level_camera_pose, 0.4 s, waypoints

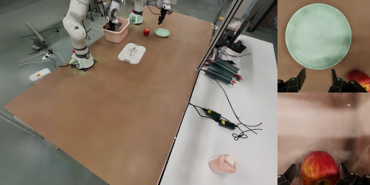R -287 843 1455, -25 96 -12, -32 -20 -93, 88. L 313 750 1636, -15 99 -8, -52 -15 -84, 55. Camera 868, 5 80 59, 100 -6 0
R428711614475596488468480407088 L578688659485599492448485416055

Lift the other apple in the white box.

R428711613476596489467481408048 L603697669479595476440468427042
